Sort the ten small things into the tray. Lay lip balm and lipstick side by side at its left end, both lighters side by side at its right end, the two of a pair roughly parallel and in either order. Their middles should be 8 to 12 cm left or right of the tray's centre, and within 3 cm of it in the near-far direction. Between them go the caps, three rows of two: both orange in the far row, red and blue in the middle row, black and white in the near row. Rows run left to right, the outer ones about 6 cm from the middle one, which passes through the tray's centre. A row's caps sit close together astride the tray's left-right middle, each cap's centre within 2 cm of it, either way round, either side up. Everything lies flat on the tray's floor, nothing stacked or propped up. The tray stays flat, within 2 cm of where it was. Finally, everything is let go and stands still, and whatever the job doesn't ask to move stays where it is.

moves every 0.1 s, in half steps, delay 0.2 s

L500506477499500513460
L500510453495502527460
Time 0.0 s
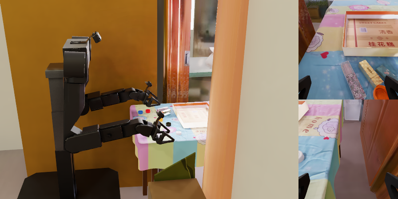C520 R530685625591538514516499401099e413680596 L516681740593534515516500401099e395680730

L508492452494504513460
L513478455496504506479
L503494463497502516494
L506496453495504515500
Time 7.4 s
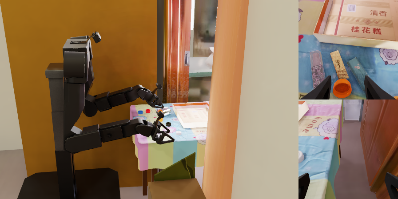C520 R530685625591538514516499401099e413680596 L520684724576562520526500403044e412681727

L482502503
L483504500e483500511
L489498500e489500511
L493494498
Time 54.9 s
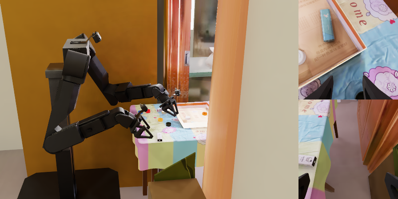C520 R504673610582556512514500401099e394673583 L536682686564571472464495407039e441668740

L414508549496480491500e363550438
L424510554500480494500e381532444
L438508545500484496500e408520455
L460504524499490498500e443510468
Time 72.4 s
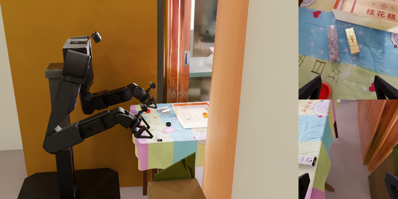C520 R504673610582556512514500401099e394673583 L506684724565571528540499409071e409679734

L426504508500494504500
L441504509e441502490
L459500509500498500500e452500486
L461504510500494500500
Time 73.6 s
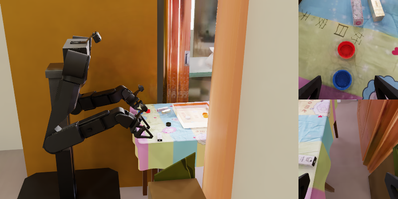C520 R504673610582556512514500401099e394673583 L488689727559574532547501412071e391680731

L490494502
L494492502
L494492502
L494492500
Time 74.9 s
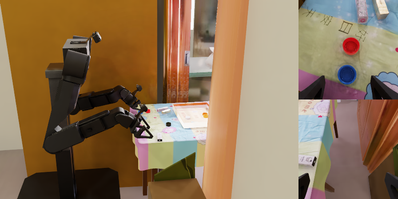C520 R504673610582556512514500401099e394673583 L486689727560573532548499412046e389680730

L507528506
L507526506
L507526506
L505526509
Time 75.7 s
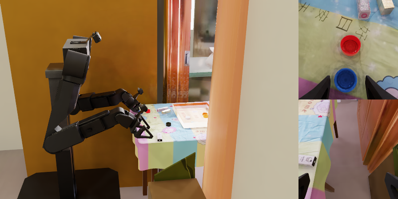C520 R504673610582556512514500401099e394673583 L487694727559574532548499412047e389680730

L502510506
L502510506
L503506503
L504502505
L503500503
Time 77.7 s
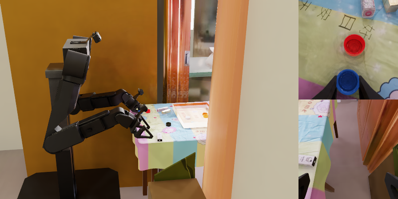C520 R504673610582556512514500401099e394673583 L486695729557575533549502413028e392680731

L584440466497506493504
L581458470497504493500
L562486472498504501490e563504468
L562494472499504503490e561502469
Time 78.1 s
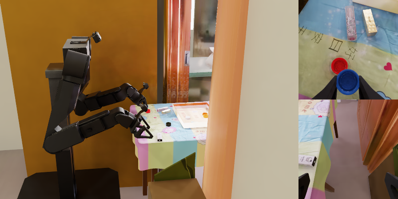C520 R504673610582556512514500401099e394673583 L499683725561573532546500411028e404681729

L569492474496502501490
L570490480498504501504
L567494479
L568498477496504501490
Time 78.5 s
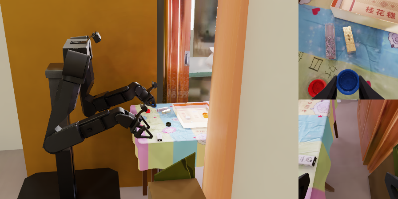C520 R504673610582556512514500401099e394673583 L512681721561573530543501410028e417680725

L567500475
L569496478498502501504
L570500476499504503500
L567502475499504503490
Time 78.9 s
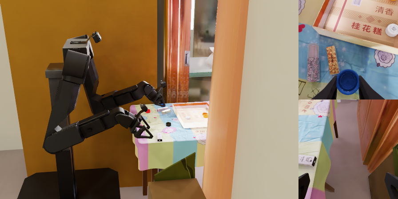C520 R504673610582556512514500401099e394673583 L525680718562573528541500409028e429677724

L568504477498504501490e564474499
L569508474497504503504e565470503
L567504479503506503500
L567508479501504502490
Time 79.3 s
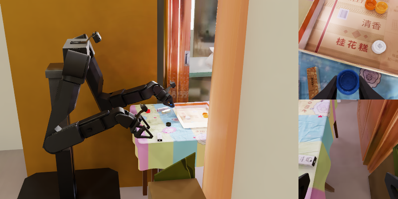C520 R504673610582556512514500401099e394673583 L539679714562574526538500408028e441673722

L567514473497504503490
L565516469497504503504e560464490
L566516477499504503500e561458496
L567520479503506503490
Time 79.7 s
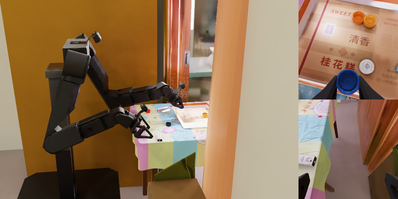C520 R504673610582556512514500401099e394673583 L553680711564574523537498407028e453666722

L562526483500504506490
L548536475498504505504
L537538480
L524544485498502505490e529474498
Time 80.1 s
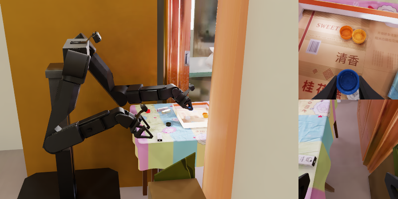C520 R504673610582556512514500401099e394673583 L566682709565572523534500406028e463659721

L518538487498502507490e527474503
L519520495505504502504
L513512500
L503518497499500503490
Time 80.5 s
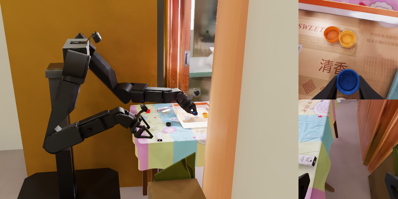C520 R504673610582556512514500401099e394673583 L571688707564573522532500405028e468655719

L503518497
L504516494498502501504e510488505
L505514492e513486506
L508510499504502500490
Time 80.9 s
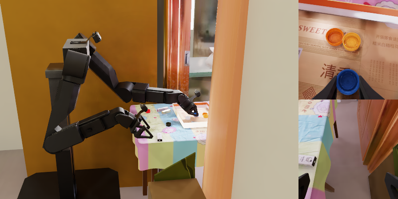C520 R504673610582556512514500401099e394673583 L572692707563575520532498405028e469653720

L505514509
L500512506
L498506501499500503504
hold
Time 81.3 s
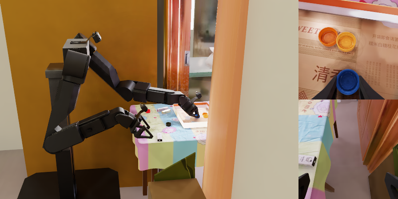C520 R504673610582556512514500401099e394673583 L573693707564574521532500405028e471651720

L499502498500500500490
L499502498500500500514
L499502498500500500514
L499502498500500500510
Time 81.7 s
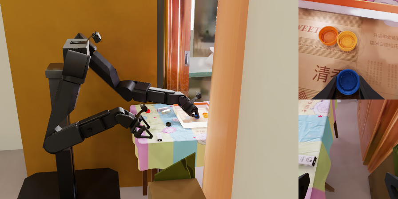C520 R504673610582556512514500401099e394673583 L573693707564574521532500405030e471651720

hold
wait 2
L517480504504500483500
L534462511510500469500
L495460510506496481500
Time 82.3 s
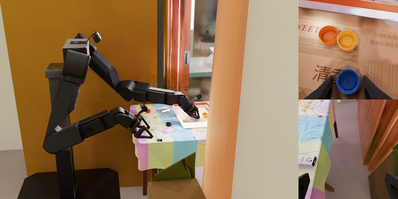C520 R504673610582556512514500401099e394673583 L575692708567570523532500405040e470652720

L453464511499492498500
L450460508499494496500
L447466511500496496500
L438470512499496496500e460528543
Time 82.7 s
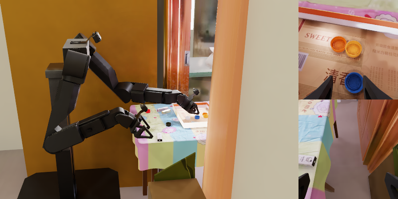C520 R504673610582556512514500401099e394673583 L570687710569567527537500407040e466656723

L430474513499494496500e456530547
L428480519501496497500
L430480512499496496500
L427482510499496498500
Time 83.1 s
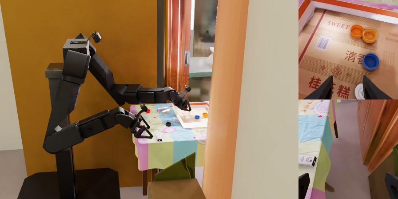C520 R504673610582556512514500401099e394673583 L557683715566568531542500409040e459661729

L427484515499494498500
L427486515499494498500
L426488513499496498500
L425492515499496498500
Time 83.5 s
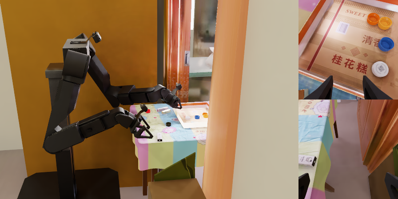C520 R504673610582556512514500401099e394673583 L543682718563570534547500412040e450666734

L425492515497494499500
L425494515497494499500
L425494515497496499500
L423496516498494501500
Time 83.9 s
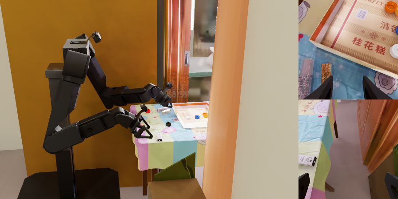C520 R504673610582556512514500401099e394673583 L529682722560571537552500415040e440670739

L423496518500494500500e430526501
L426500513498496501500e424530490
L423506516494490500500
L436502511496494500500
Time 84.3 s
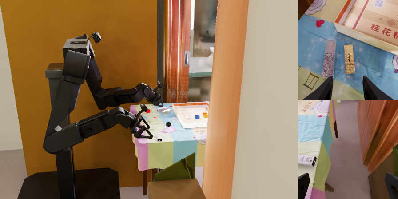C520 R504673610582556512514500401099e394673583 L514683727557572540556502417040e430673741

L454496509497496497500
L463500516499494498500e446518475
L468506516e445520467
L466512506494492500500
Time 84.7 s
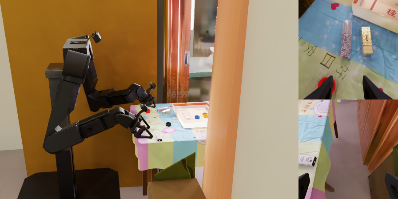C520 R504673610582556512514500401099e394673583 L506684729555573541558502419040e419677740

L474506499
L484498502
L482500503e467510470
L480502503497496499500e465512464
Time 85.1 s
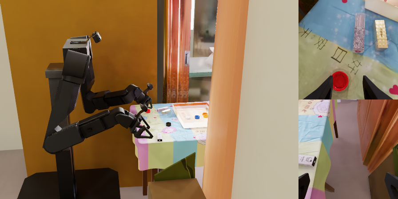C520 R504673610582556512514500401099e394673583 L501687730553574542560502420040e413679736

L476506498494494500500
L485500499
L489496500e479506478
L491496499e483506477
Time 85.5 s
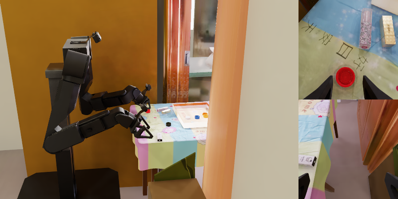C520 R504673610582556512514500401099e394673583 L499689731552574542562501422040e409680733

L490496497495496498500
L496492495
L495492498
L497496497
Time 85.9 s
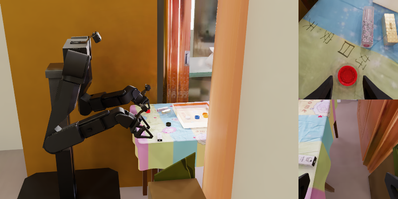C520 R504673610582556512514500401099e394673583 L498689732552574542562501421040e407680731

hold
hold
hold
hold
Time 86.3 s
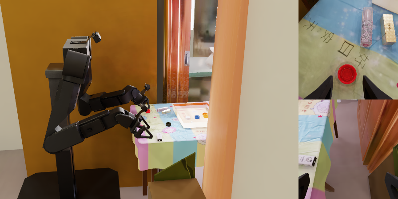C520 R504673610582556512514500401099e394673583 L498688731552574542562500422040e406680731

hold
L503512503500500500517
L507520506500500500517
L504530505499500503511
L502532506e494502489
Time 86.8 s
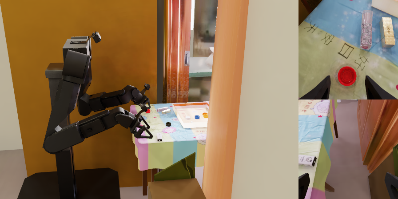C520 R504673610582556512514500401099e394673583 L499688731554573542562499421056e406681730

L500532506500500506500e493502488
L501532502498498507500
L503528503
L503528503
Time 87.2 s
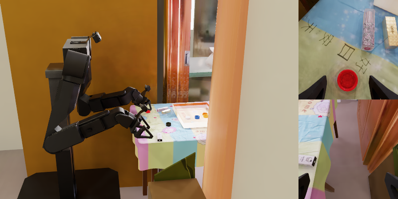C520 R504673610582556512514500401099e394673583 L499691733554573542563499422057e405681729

L503522501
L501516502
L500514500
L500512500
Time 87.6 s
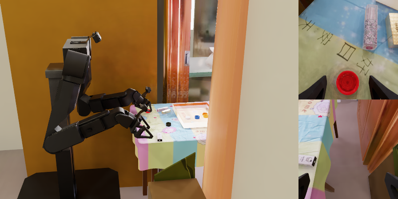C520 R504673610582556512514500401099e394673583 L499693733553573543563500422057e405681729

L500512500
L500512500
L501510502
L503504501
hold
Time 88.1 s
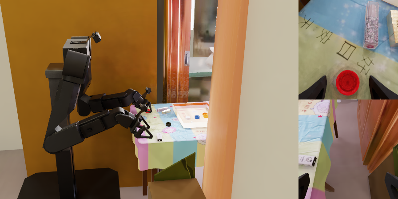C520 R504673610582556512514500401099e394673583 L499695733552574542563500422057e405681729

hold
hold
L501500502500500500463
L501500502500500500463
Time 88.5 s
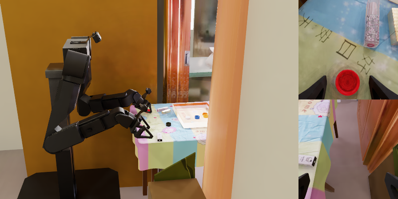C520 R504673610582556512514500401099e394673583 L499695733552574542563500422057e405681729

L500498500499500498477
L500500500500500500493
L500500500500500500493
L500498500500500500493
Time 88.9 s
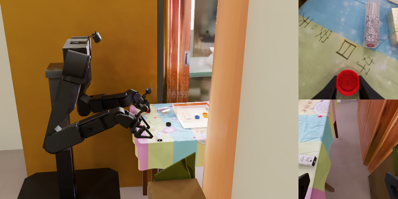C520 R504673610582556512514500401099e394673583 L499695733552574542563500422028e405681729

L497484497
L491468493
L520458486500508496490
L553452482500516494490
L564456482500516494490
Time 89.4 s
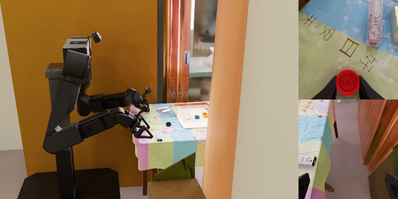C520 R504673610582556512514500401099e394673583 L499693733551575542562502422028e408681729

L566464488502514495490e557494498
L563482487501514502490e556492496
L570484487499512503490
L551484489499508498490
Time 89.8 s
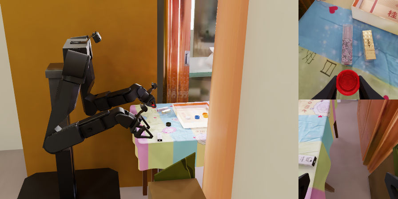C520 R504673610582556512514500401099e394673583 L511686730557574536553501415028e417679730

L549488488499508498490
L557496481499512503490
L577484482500514500490
L554482484499508498490
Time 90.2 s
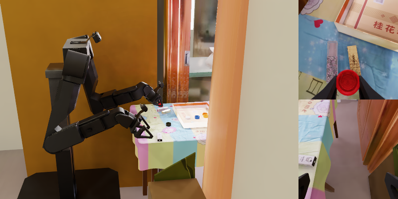C520 R504673610582556512514500401099e394673583 L522684728558575532547501412028e426677731

L546492485500508500490
L556498479499512503490
L576490480500514500490
L554484484499510498490
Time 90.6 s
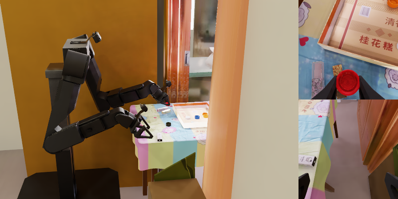C520 R504673610582556512514500401099e394673583 L533682726560575527541501409028e435674732

L546498485499508503490
L559504480499512503490
L578498481500514500490
L552490485500508500490
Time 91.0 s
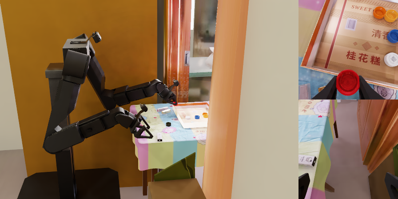C520 R504673610582556512514500401099e394673583 L544680724563575522533500406028e444670732

L544506488501508502490
L558514483501512502490
L573516483500514504490
L549500488498508501490
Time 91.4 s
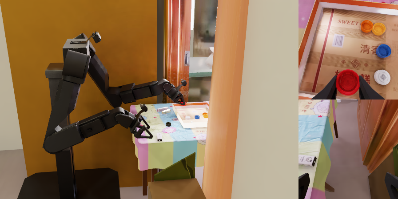C520 R504673610582556512514500401099e394673583 L556680722565574518526501403028e452665732

L536520493499506503490
L534540487499512503490
L536548489500512504490e530474506
L529526493499508503490e526476507
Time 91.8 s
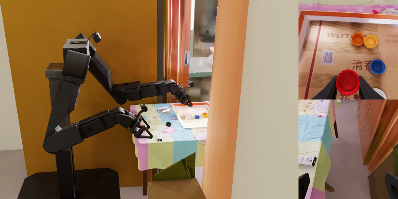C520 R504673610582556512514500401099e394673583 L566683720566574513518500402028e459660732

L519522499505504502490
L512526504
L506526498
L505520496
